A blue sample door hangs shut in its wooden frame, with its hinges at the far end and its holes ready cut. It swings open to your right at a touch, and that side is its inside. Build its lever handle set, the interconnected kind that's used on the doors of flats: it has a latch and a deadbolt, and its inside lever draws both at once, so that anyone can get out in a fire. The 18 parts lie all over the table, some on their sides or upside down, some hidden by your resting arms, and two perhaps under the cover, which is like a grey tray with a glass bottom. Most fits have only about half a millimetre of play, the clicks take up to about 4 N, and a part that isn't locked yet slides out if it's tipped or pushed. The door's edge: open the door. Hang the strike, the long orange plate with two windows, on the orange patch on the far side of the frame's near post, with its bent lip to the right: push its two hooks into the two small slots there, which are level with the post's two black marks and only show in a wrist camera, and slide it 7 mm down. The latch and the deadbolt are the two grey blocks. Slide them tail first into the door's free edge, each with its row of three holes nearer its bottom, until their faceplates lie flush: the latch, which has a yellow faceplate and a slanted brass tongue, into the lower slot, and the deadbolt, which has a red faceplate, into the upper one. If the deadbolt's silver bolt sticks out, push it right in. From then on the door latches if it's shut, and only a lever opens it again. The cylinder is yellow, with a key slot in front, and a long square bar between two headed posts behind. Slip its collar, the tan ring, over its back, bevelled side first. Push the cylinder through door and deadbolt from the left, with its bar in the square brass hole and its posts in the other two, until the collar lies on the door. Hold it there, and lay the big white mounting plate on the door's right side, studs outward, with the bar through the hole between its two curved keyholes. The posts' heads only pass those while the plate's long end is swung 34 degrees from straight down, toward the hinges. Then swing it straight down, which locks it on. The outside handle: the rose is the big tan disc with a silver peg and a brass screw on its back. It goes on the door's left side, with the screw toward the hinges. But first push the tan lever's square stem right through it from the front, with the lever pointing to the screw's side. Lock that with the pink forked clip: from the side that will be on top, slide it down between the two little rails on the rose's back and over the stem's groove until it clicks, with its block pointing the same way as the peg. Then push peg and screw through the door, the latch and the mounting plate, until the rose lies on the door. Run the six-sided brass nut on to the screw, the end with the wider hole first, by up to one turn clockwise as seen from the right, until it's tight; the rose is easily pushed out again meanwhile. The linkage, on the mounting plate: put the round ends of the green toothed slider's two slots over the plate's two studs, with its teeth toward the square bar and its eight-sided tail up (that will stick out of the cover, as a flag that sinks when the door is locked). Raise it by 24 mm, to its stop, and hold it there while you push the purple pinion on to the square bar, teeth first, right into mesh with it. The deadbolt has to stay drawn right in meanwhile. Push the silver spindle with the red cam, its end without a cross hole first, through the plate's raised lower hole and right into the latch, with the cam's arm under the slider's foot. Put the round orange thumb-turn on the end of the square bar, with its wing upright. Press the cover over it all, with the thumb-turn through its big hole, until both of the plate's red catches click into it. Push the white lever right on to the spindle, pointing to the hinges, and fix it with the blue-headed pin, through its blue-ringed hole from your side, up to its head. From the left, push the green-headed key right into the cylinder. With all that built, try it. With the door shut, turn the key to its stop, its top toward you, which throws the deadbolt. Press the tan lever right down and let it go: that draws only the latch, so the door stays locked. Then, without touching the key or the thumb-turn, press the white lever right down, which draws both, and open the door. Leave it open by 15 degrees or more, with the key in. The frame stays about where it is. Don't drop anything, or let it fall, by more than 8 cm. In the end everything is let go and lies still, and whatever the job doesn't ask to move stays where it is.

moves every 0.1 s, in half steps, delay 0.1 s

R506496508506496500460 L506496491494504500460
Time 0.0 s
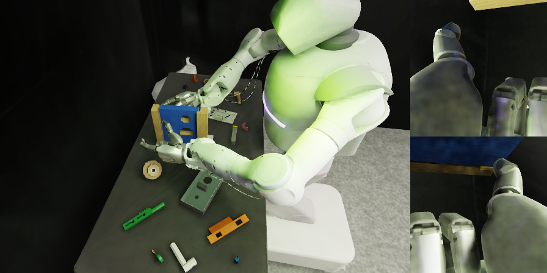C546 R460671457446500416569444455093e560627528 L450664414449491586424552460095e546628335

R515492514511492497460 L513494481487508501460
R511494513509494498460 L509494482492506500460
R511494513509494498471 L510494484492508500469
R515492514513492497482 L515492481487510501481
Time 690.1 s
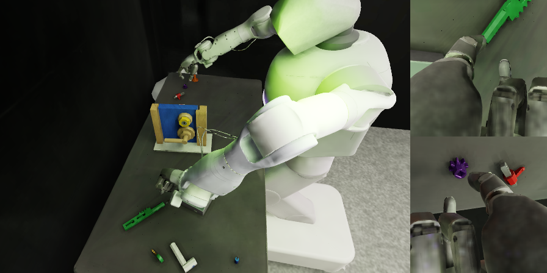C546 R470693555485599491573505431032e569608542 L462693359445580475445487582034e537585335

L498506501499500502500
L499506502
L499506502
hold
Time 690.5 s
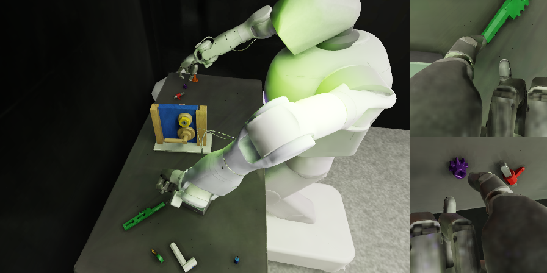C546 R470693555485599491573505431032e569608542 L462694360444579475445487582034e536586336

hold
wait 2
R499512498 L496510499497500503500
R497524497 L494518498494500507500
R497518495 L498516499497500505500
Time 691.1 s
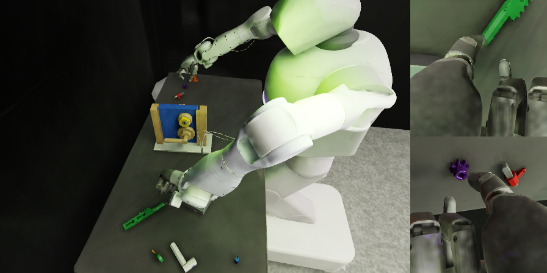C546 R470695555485599492572505431032e568609542 L461695360443578474445487583034e536587337

R497518495 L497516497497500505500
R497524495 L493520496495500505500
R499520496 L496516499
R497518495 L496516499497502505500
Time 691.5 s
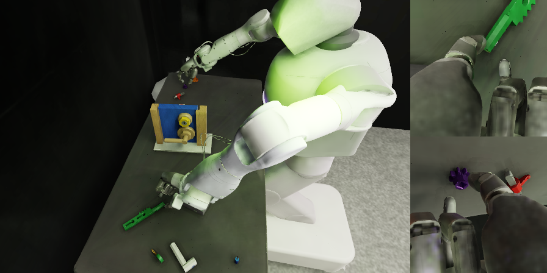C546 R469699554485599492572505431032e566611540 L460699359440575472445488583034e534591339

R497524495 L495520497496502509500
R498518493 L496516499
R499506498 L496516499495500503500
L495522497494500507500
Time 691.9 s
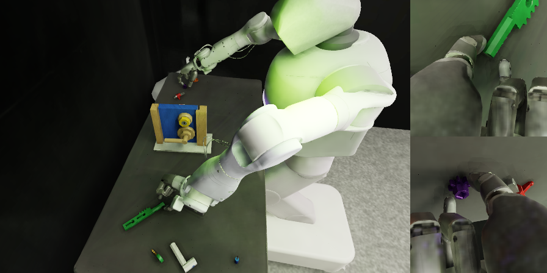C546 R469703554485599492573505431032e565614538 L459702359437572470447487584034e533594340

L496516499497500505491
L500500500500500500491
L500500500
L503496503
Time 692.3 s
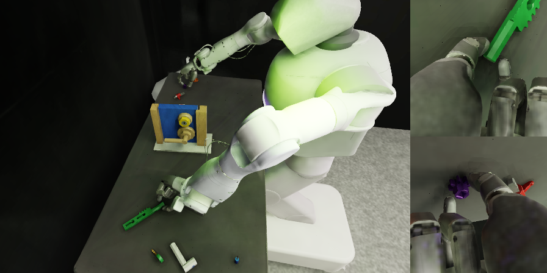C546 R469703554485599492572505431032e565614538 L459703359435569469447488584027e533596341

L500496500
hold
hold
L499502498501500498500
L499504498
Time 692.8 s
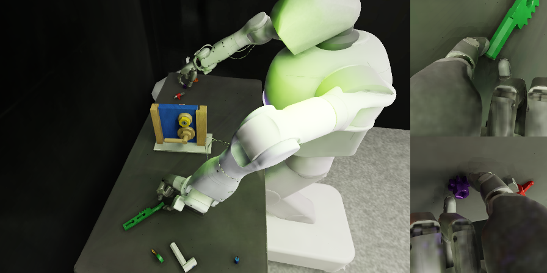C546 R469703554485599491572505431032e565614538 L459703359435569469447488584027e533595341

L501506498501498498500
L501506498
L499506498499498496500
L498508499
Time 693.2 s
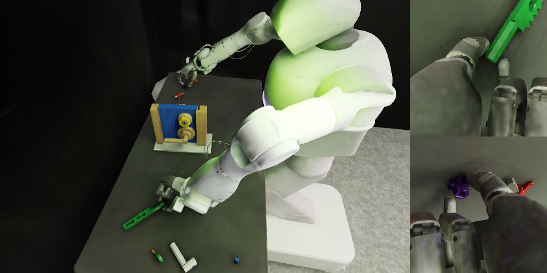C546 R469703554485599491572505431032e565614538 L459704358436570468446489583027e533596341

L500504500
hold
hold
hold
R500500500500500500467 L499502502500500500474
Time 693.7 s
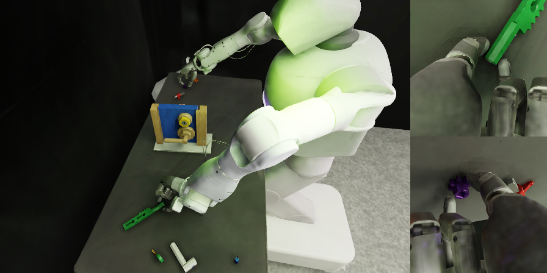C546 R469703554485599491572505431032e565614538 L458704358437571468445489583027e533596341

R500500500500500500467 L499502502500500500474
R500500500500500500489 L500500500500500500489
R500500500500500500489 L500500500500500500489
R500500500500500500489 L500500500500500500489
R500488500 L501494502503498495490
R500476500 L504486507506494491490
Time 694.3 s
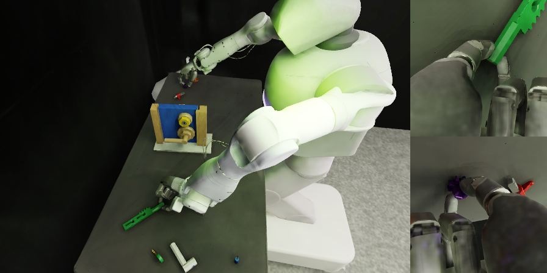C546 R469703553485599491573505431014e565613538 L458704358438571468445489583013e533596341

R501480504 L503490505505496495490
R501482502 L501490504505496495490
R499476502 L502486507506494491490
R499470504 L504482509506492491490
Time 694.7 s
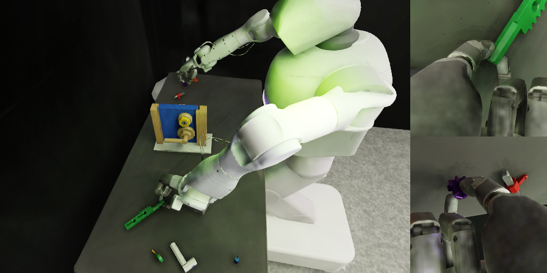C546 R469699553485598491573505431014e566611540 L459702359443576469442489580013e533593340

R499480502 L503488505503494495490
R501480502 L502486507506494493490
R502474501 L506480510509492488490
R499480504 L502484507508494492490e508492484
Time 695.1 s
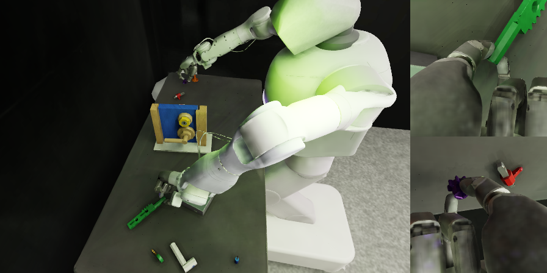C546 R469694553485599491573505431014e568609541 L460699361449581470437489577013e534590339

R499492502 L502484507508492492490e510494484
L506480510509490488490
L505476512512488487490
L505476512514488487490
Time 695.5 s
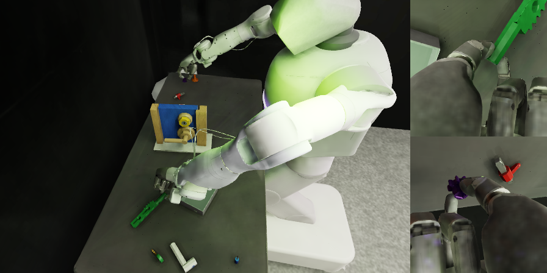C546 R469692553485598491573505431014e569608542 L461695363458587473431489572013e536588336

L505476512514490487490
L505478512514490487490
L505478512513488489490
L505478512513488489490
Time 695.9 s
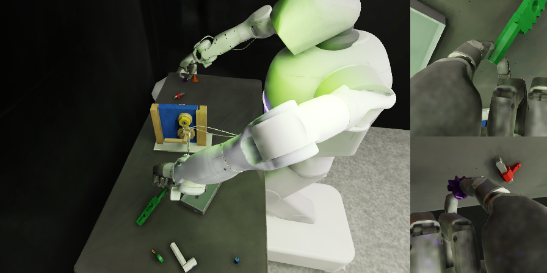C546 R469692553485599491573505431014e569608542 L462691366467592479425489566013e538586334

L502486507508494494490
L502488507508494494490
L506486510511492490490
L504488507510494494490
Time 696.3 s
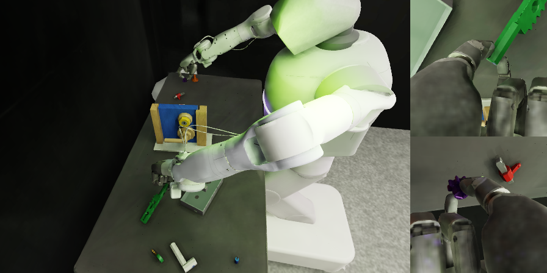C546 R469692554485599491573505431014e569607542 L464687368476596485420489559013e539584332

L502488507508494494490
L504486509508492492490
L504488507508492494490
L501492504507496498490
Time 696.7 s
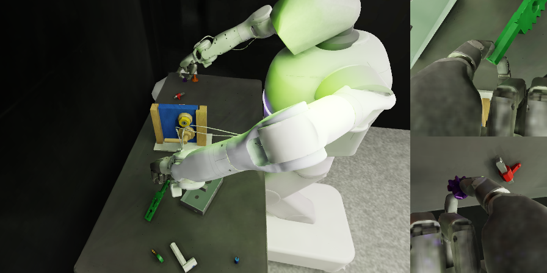C546 R469692554485599491573505431014e569607542 L464684370481598490417490554013e541584330

L501492504507496496490
L503492505507494496490
L503492505507494496490
L503492505507496496490
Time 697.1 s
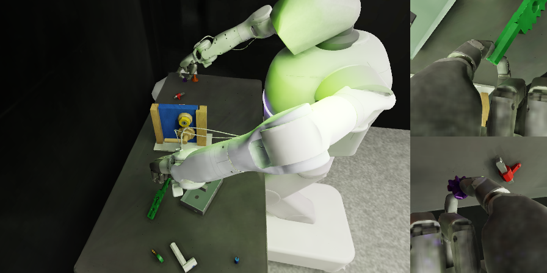C546 R469692554485599491573505431013e569607542 L465683371484599494414489551013e542583329

L501494504505498497490
L501494502503496497490
L501494504505496497490
L501494504505496497490
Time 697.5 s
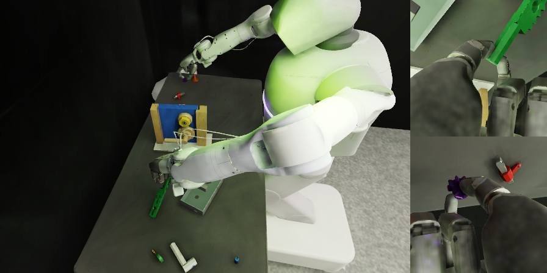C546 R469692554485599491573505431013e569607542 L465682372487599497413490548013e542583328

L503494505505496497490
L503494505505496497490
L501494502505496497490
L501496502
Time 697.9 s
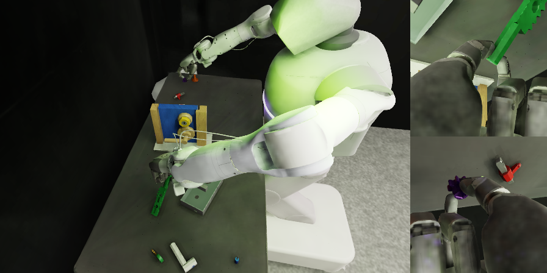C546 R469692554485599491573505431013e569607542 L466680373489599501411489545013e543583327

L501496502505498497490
L501494504505496497490
L501496502505496497490
L501494504505496497490
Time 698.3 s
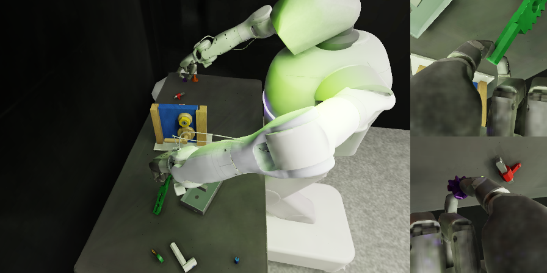C546 R469692554485599491573505431013e569607542 L466679374491599504410490543013e543583327

L501496502
hold
hold
hold
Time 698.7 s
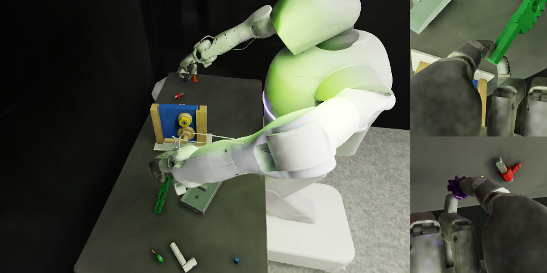C546 R469692554485599491573505431013e569607542 L467679374492599506410490542013e544583326

hold
R501494498 L500490506502500499490
R502488494496502499490 L503480513504502499490
R500486492 L502476515506502500490
R500486492497502497490 L503476513506502500490
R501490490493502496490 L505476514506502500490
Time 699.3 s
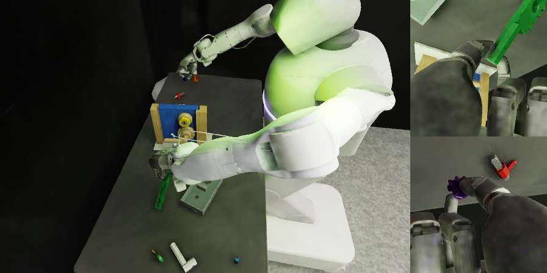C546 R469690552486598490572503431013e570607543 L467676376492599508410489542013e544582326

R501494488492504498490 L504476516
R502498486492504498490 L502476515506502500490
R502498484493504496490 L502476515506502500490
R502496486493504496490 L504476516506502502490
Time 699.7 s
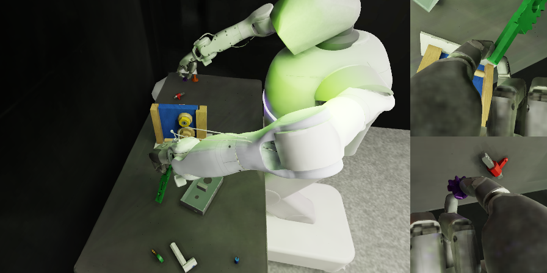C546 R470688550488598485570498429013e570606543 L468670379493599513410488543013e546581324

R502496486492504498490 L504476516506502502490
R502496486492504498490 L503478513506500500490
R502496486493504496490 L503478513504500499490
R502496486493504496490 L502478515504502499490
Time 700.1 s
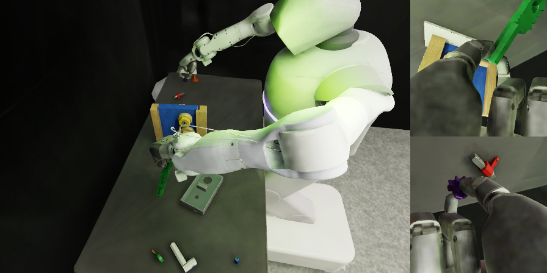C546 R470688547490598480568492427013e570606543 L469665382492598517411486543013e547579323

R502496486492504498490 L502476515506502500490
R502496484492504498490 L504476516506502500490
R502498486493504496490 L504476516506502500490
R500496485491504496490 L504476516
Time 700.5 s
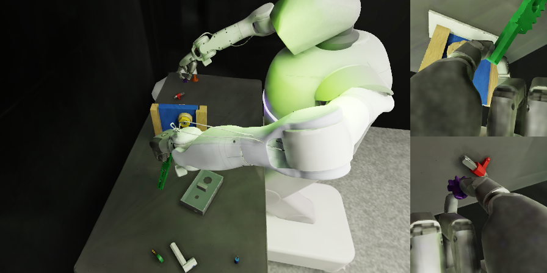C546 R470687544491597476566488426013e570605543 L469661385493598521411484543013e548578323

R500496484490504497490 L504476516506502500490
R502496486492504498490 L503476513506502500490
R502498486493504496490 L503478513506502500490
R502498486493504496490 L504476516
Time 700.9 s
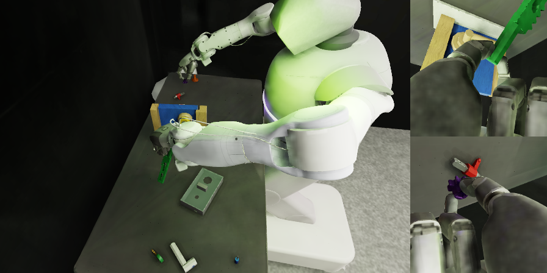C546 R471686541493595470563481425013e570605543 L470655389494597525412483544013e550577322

R502496484492504498490 L504476516506500500490
R502496484492504498490 L502476515506500500490
R502496486493504496490 L502476515506502502490
R502496484493504496490 L504476516506502502490
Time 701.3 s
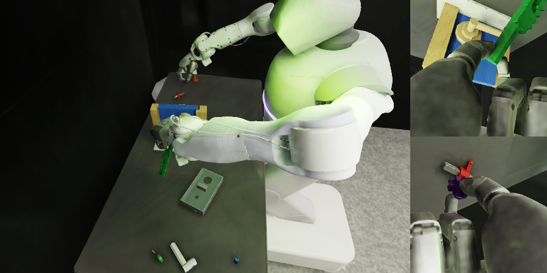C546 R471685538494594465560475424013e570605543 L471650392494595529412481543013e551576321

R500496484492502498490 L504476516506502500490
R502498486492502498490 L502478515
R502496486493504496490 L504478516504502499490
R502496484493504496490 L504476516506502500490
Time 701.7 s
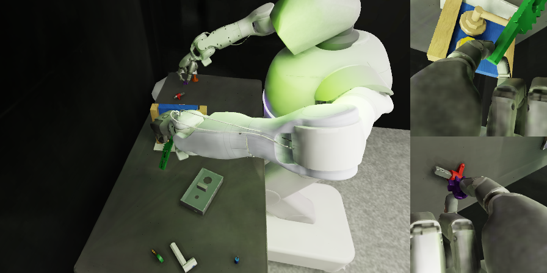C546 R471684535495592460558470424013e570605543 L471645395494594533412479544013e551576321

R500496484490504497490 L504476516506502500490
R502498484490504497490 L504476516506502500490
R502498484493504496490 L504476516506502500490
R502498484493504496490 L504476516506502500490
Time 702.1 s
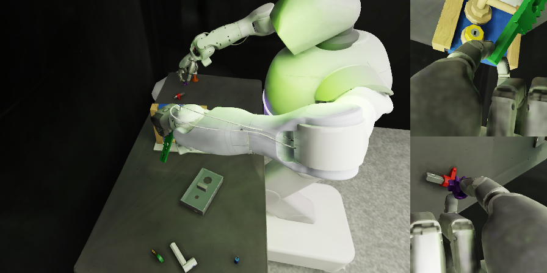C546 R472684532496589456555465425013e570605543 L472641398495593537413478544013e552575321

R502496484493504496490 L504476516
R502496486493504496490 L504478516504500499490
R502498486492504498490 L502478515506500500490
R502498484492504498490 L504478516506502500490
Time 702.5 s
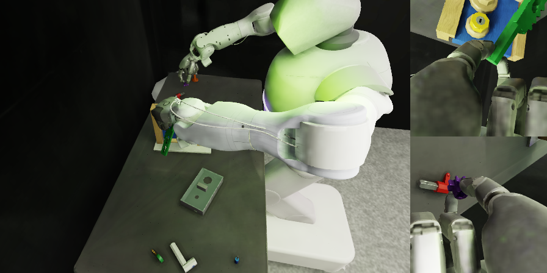C546 R472683529497587451552459425013e569605543 L473636402496591541413476543013e552574321

R502498484493504496490e492488498 L504478518506502500490
R502496486493504496490e492486498 L504478518506502500490
R498492485492502498490 L504478518506502500490
R502496484492504498490 L506478518
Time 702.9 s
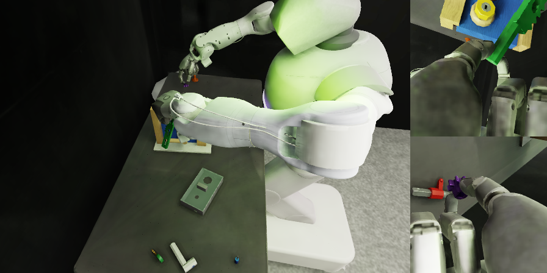C546 R472682526498584446549454426013e569604543 L474631405496589545413475543013e552574321

R502498484491504496490 L506478516504500499490
R502498486493504496490 L504478516506500500490
R502496486492504498490 L504478518506500500490
R502496486492504498490 L504478518506500500490
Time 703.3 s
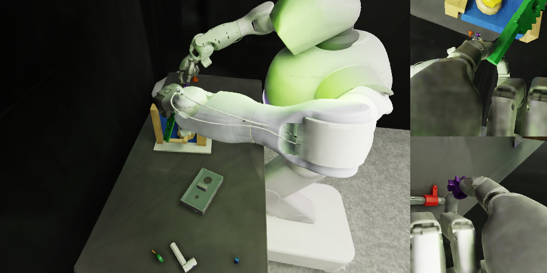C546 R473681523498581441546448427013e568603543 L475626409497587549413473542013e553573321

R502498486493504496490e492488498 L504478518506502500490
R502498484493504496490e490486497 L504480518506502500490
R498494485492504498490 L505480520505500497490
R500496484493504496490 L505478520505500497490
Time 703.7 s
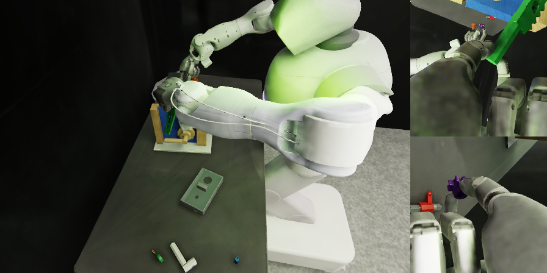C546 R473680520499578437542444429013e568602542 L476622412498585553413472542013e552572321

R502496484493504496490 L505478520506500500490
R502496484492504498490 L504480518506500500490
R502498486492504498490 L504480518506500500490
R502498486491504496490e491486496 L505480520504500499490
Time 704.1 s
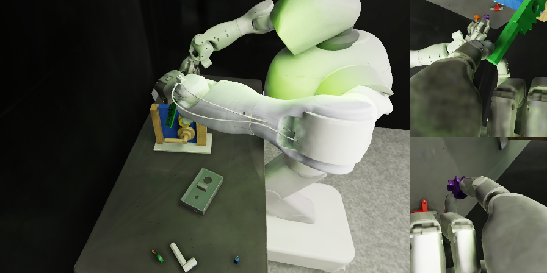C546 R474680516498574433539439431013e567602542 L477617416499583556413471540013e552572322

R502498486491504496490e491482496 L505480522505500497490
R498494485492504498490 L505482522507500498490
R502496486492504498490 L505482520507500498490
R502496484493504496490 L507482520507500498490
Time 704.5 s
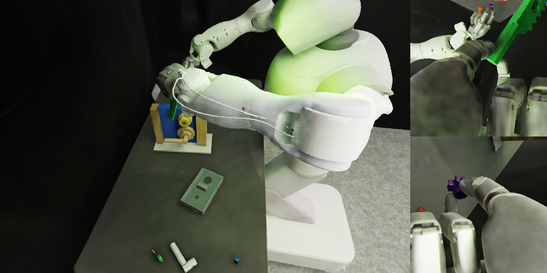C546 R474679514499571429536434434013e566600542 L477614420500581559413471539013e552571323

R502496486493504496490 L507482520
R502496486493504496490 L505482520504500499490
R502498486493504496490e491484496 L505482522507500498490
R502498484492504498490e489482495 L504484524507498498490
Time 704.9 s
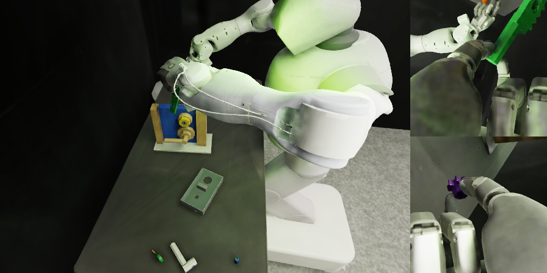C546 R474678511498567426532430436013e566600542 L479610424501578562412471538013e551570324

R498494483492504498490 L506486524507498498490
R500496485493504496490 L506486522507500498490
R502496486493504496490 L506486522505500495490
R502498484492504498490 L506486524505498495490
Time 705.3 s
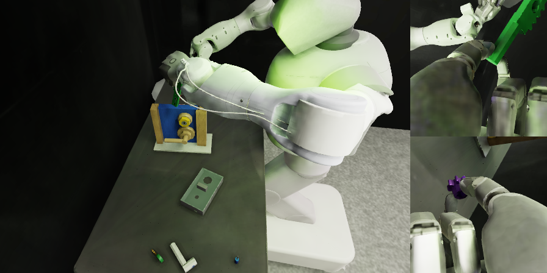C546 R475677507498562422528425440013e565597541 L480606429502575567411471535013e550570325

R502498484492504498490e493486496 L506486524505498497490
R502496486493504496490e489482493 L506486522505498497490
R500492485493502496490 L506490524505498495490
R502496486493504496490 L505494526507496496490
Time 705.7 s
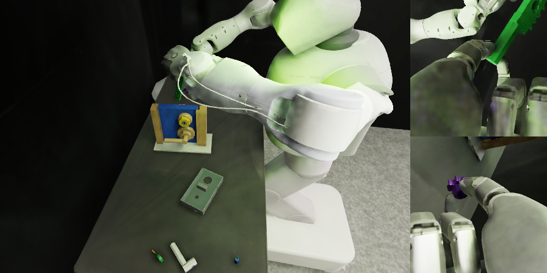C546 R475676504497558419525421443013e564596540 L481603434503572569410472533013e548569327

R502498486492504498490 L507496529507496496490
R502498486492504498490 L507496527505496495490
R502498486493504496490e491484494 L507494527505496495490
R502496484493504496490e487482493 L507494529505496495490
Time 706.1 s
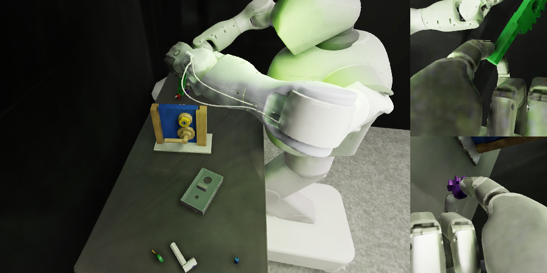C546 R476676501496553416521418447013e564596540 L482602440503568573408474528013e547569329

R498492483492504498490 L507496529505498495490
R501498488493504496490 L506496524505498495490
R502498486493504496490 L505506520503494495490
R502496484493504496490 L505516520501494496490
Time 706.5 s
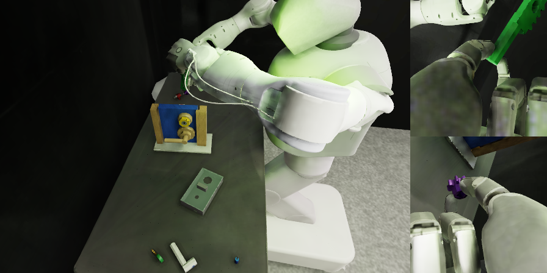C546 R476675499495550413518415450013e562594539 L483601444504566575406476526013e545569331

R502496484493504496490e489484493 L505520520501494496490
R502498484493504496490e488482491 L505522520502492494490
R498494483492504498490 L505522522502492494490
R500496484490504497490 L506520522502494494490
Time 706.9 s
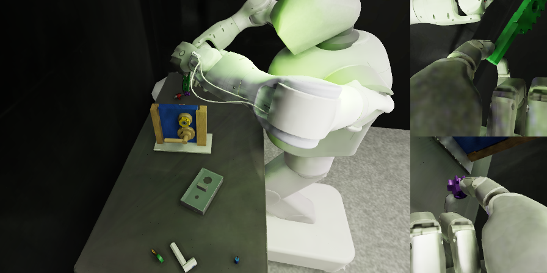C546 R476674495494544411514412455013e561592538 L484605449501565576404479519013e543569334

R502496484491504496490 L507520520502494494490
R503498488495504497490 L504516516501496496490
R501498490494504498490e492486492 L502518509499496496490
R501498488492504498490e488484491 L500524506499494498490e494494513
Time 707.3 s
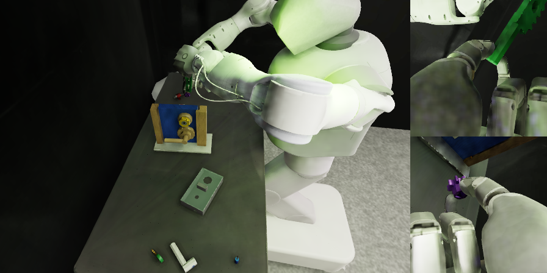C546 R477673492492540409511409460013e561592538 L485609453501564577403483516013e540570337

R500494484493504496490 L500528506499494498490
R502496484493504496490 L500528506497494497490
R500496485493504496490 L501530504497494497490
R502498486493504496490 L503528505499494498490
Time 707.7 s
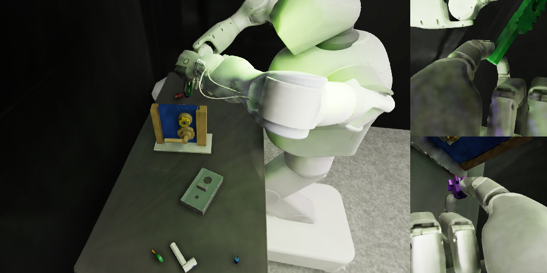C546 R477673490491536407508407464013e560590537 L485614453499565576402485512013e539569339

R502498484492504498490 L502528507499494498490
R502498486492504498490e490486491 L500526506497496497490
R501496488493504496490e489484489 L501526504497496497490
R500494484493504496490 L499528502499496498490
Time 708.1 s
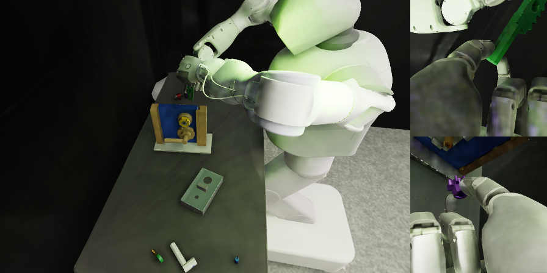C546 R477672486489530405504405470013e559589536 L486620455497567574401487508013e537571342

R502496484493504496490 L499530502499496498490
R502498486493504496490 L499528502497494497490
R502498486493504496490 L501528502497494497490
R502498486493504496490 L501528502497496497490
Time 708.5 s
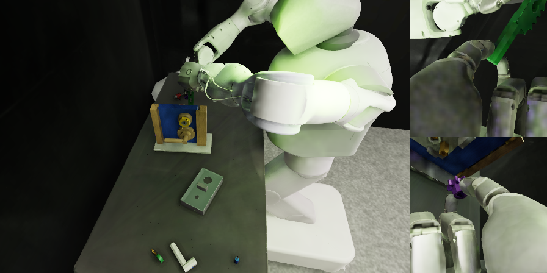C546 R478671484487526404501403474013e558589536 L485626455496568573401489504013e536572344

R502496486493504496490e492490492 L499528502497496497490
R502498486493504496490e490488491 L499526504498494499490
R500496484492504498490 L499526504498494499490
R502496484490504497490 L501528502497496497490
